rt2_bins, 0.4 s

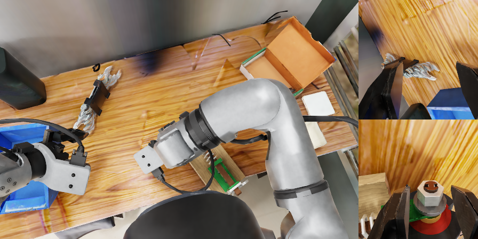R 252 -23 47, 29 -7 -95, 91 32 25, 42. L 258 166 145, 29 -49 -82, -68 50 -53, 55. Camera 87 15 698, 30 -8 -95, -27 -96 0

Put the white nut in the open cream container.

0 128 128 128 128 128 128 120 128 128 128 128 128 128 76
